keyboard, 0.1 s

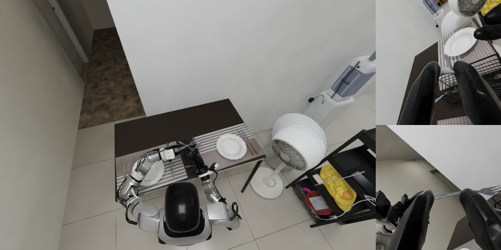R 24 813 421, -36 -43 83, 39 74 55, 28. L -59 785 455, 87 22 44, 23 61 -76, 13. Camera 1061, -2 79 62, 100 3 0

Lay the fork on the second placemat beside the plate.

L> d1 f4 s1 i4 x13
